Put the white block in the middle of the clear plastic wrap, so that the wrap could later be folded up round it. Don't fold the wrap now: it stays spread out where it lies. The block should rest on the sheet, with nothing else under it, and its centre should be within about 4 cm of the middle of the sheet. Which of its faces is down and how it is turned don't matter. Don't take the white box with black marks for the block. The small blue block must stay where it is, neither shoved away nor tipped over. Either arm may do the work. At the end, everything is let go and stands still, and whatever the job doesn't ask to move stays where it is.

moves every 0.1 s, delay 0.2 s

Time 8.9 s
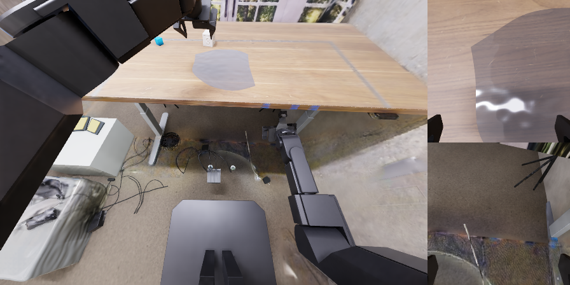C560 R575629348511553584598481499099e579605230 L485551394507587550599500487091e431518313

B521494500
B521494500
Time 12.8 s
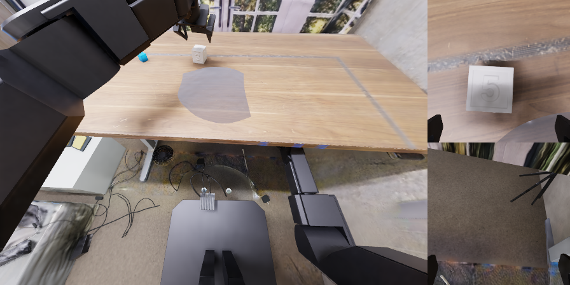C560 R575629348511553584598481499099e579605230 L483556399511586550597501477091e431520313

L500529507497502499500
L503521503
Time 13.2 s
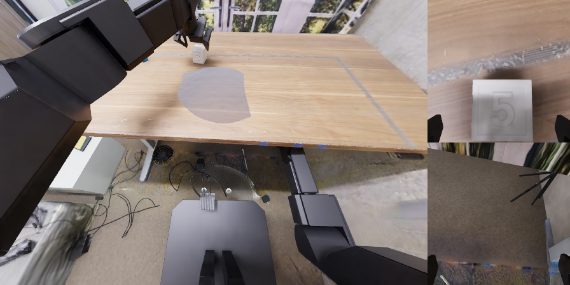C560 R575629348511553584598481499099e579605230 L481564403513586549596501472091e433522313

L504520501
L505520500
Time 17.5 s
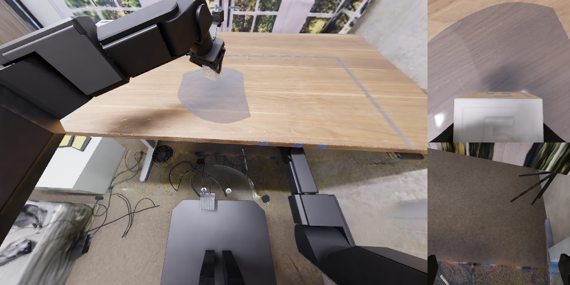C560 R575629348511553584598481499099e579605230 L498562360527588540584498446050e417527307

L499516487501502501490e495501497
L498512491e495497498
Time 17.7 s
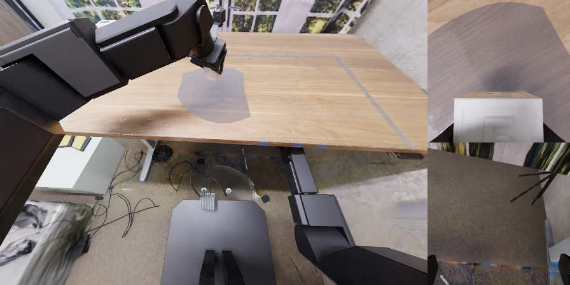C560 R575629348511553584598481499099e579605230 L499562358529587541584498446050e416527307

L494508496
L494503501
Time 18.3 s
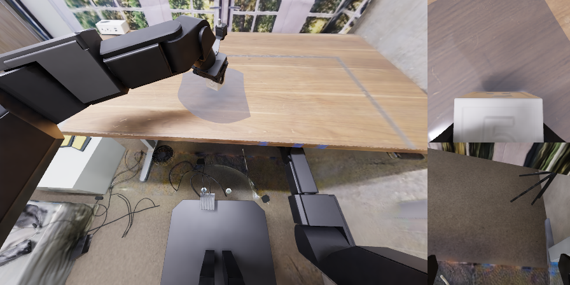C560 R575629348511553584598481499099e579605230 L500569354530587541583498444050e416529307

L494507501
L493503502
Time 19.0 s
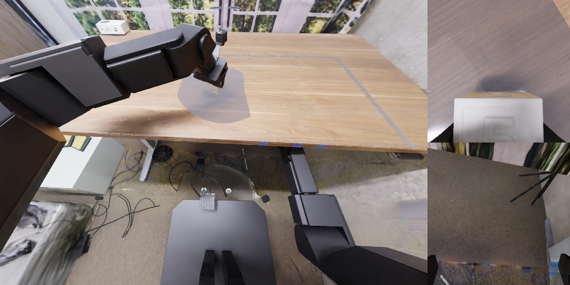C560 R575629348511553584598481499099e579605230 L500572354530587540583498444050e416531306

L497501500
hold
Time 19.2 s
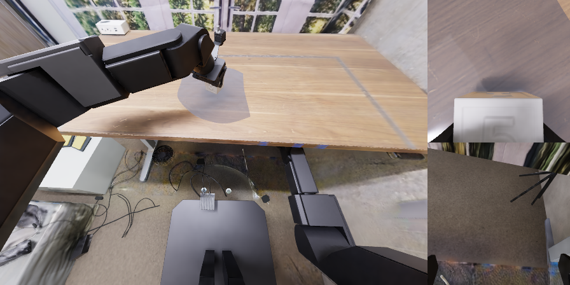C560 R575629348511553584598481499099e579605230 L499572354529587541583499444050e415531306

L499501500500500501530
L500501500499500501530
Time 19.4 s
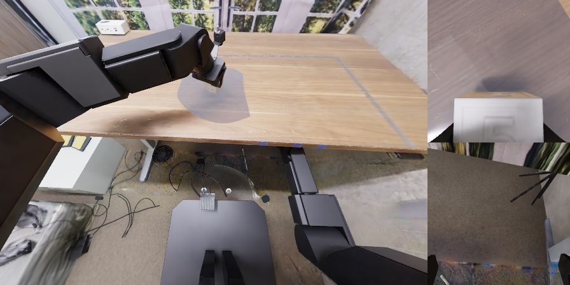C560 R575629348511553584598481499099e579605230 L499572354529587541583499444050e415531306

L500500500499500500526
L501498502500500499507
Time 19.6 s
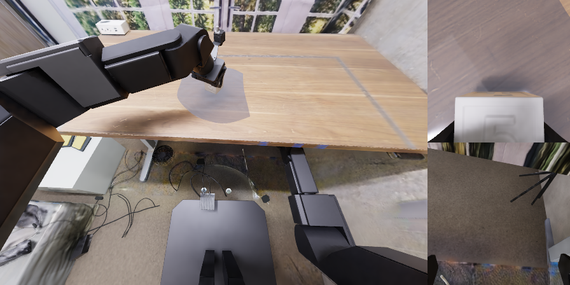C560 R575629348511553584598481499099e579605230 L499572354529586541583499444052e415530306

L501498501
hold
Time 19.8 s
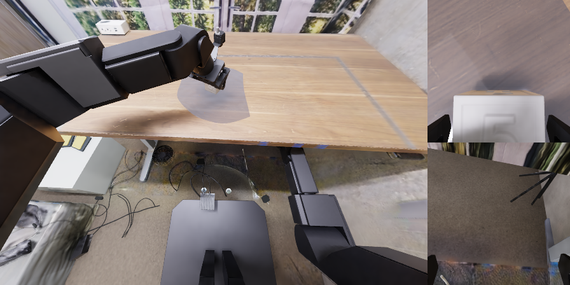C560 R575629348511553584598481499099e579605230 L499572354528587541583499444078e415530306

hold
L498488497
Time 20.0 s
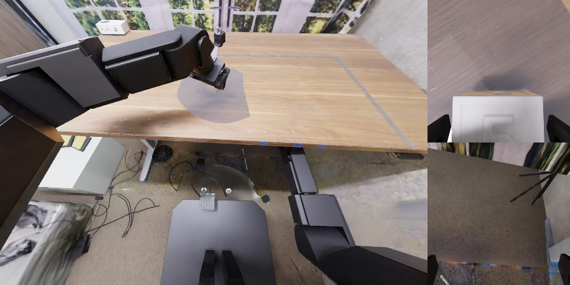C560 R575629348511553584598481499099e579605230 L499572354528587541583499444078e415530306

L495477493
L493461490
L493447489503500499500
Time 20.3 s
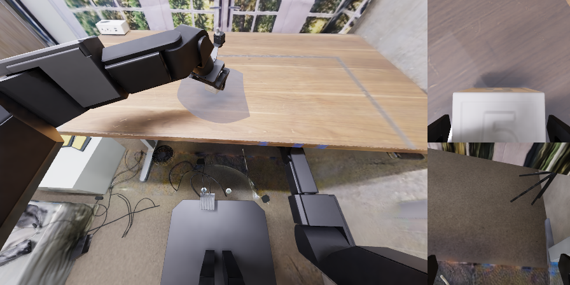C560 R575629348511553584598481499099e579605230 L498572353527588539583499444078e414530306

L496452490504501499500
L498463490503502499500
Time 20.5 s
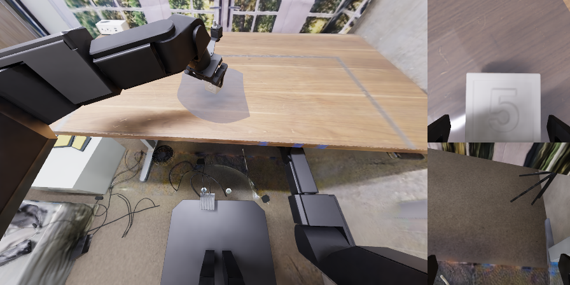C560 R575629348511553584598481499099e579605230 L496566351526588539584499445078e412527305

L499481493e495480498
L500488498e497485499
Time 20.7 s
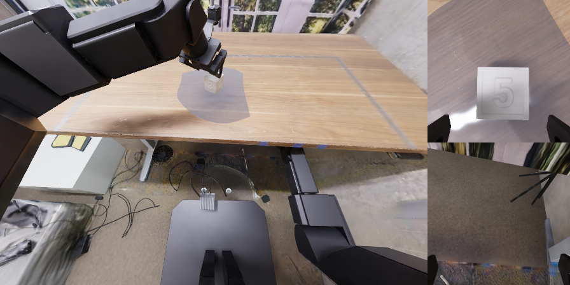C560 R575629348511553584598481499099e579605230 L495558349527588540584500445078e411522305

L498492501
L500496499
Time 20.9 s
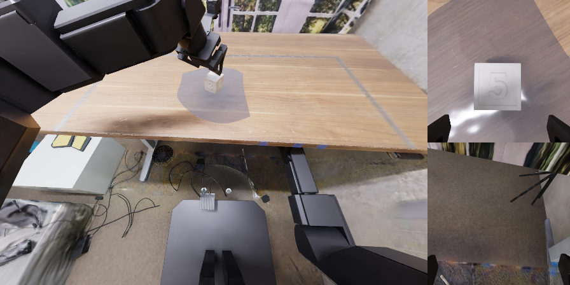C560 R575629348511553584598481499099e579605230 L495555348529587540583498445078e410520305

L500497499
L500497499
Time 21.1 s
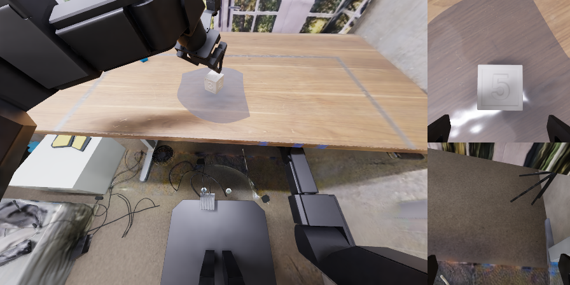C560 R575629348511553584598481499099e579605230 L495554348528587540583499445078e410519304

L500496500
L500496500
L500497500
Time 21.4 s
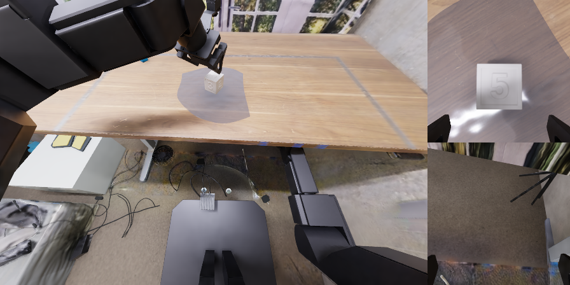C560 R575629348511553584598481499099e579605230 L495554348528587540583499444078e410518304

hold
hold
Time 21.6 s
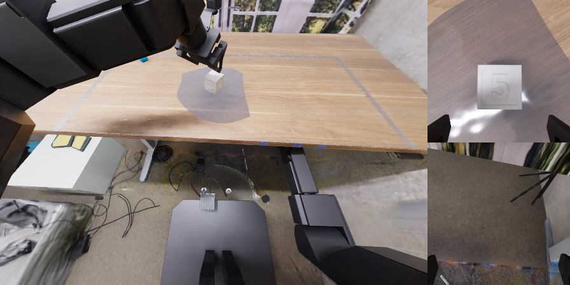C560 R575629348511553584598481499099e579605230 L495553348528587541583499444078e410518304

hold
hold
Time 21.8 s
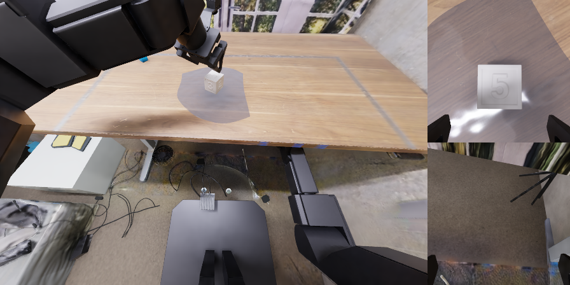C560 R575629348511553584598481499099e579605230 L495553348528587541583499444078e410518304

hold
hold
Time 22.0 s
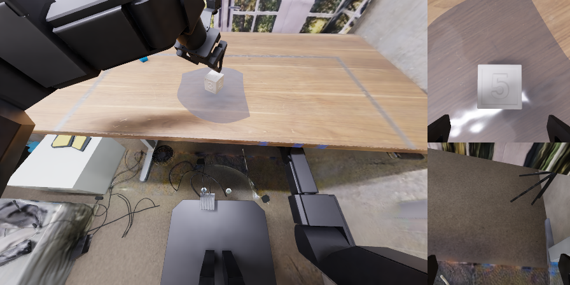C560 R575629348511553584598481499099e579605230 L495553348528587541583499444078e410518304

hold
hold
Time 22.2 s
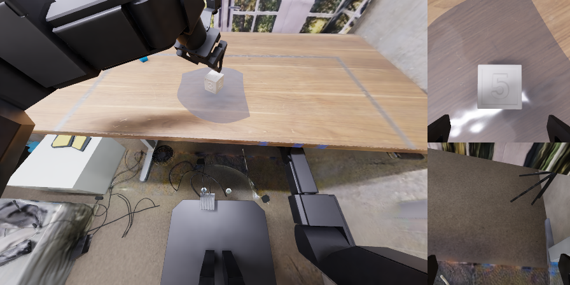C560 R575629348511553584598481499099e579605230 L495553348528587541583499444078e410518304

hold
hold
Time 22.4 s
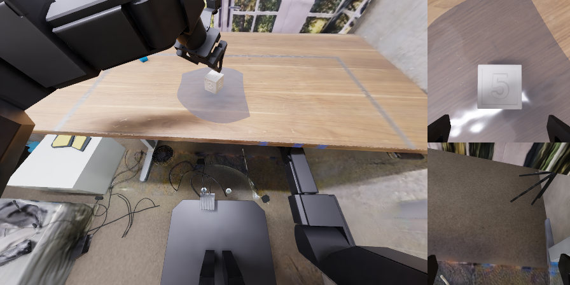C560 R575629348511553584598481499099e579605230 L495553348528587541583499444078e410518304

hold
hold
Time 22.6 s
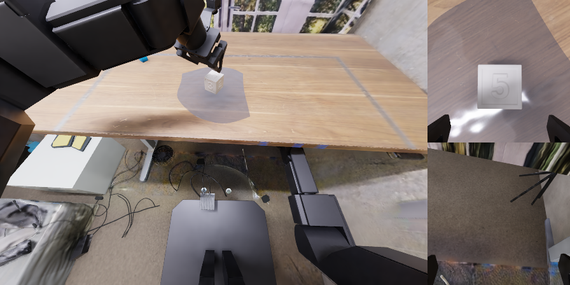C560 R575629348511553584598481499099e579605230 L495553348528587541583499444078e410518304

hold
hold
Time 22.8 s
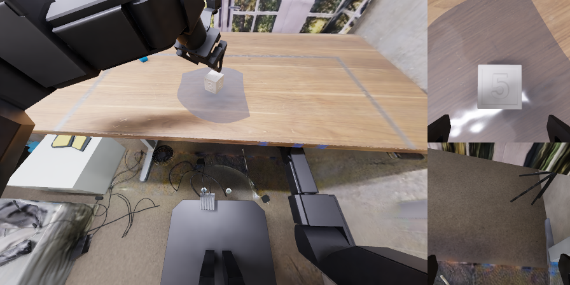C560 R575629348511553584598481499099e579605230 L495553348528587541583499444078e410518304

done
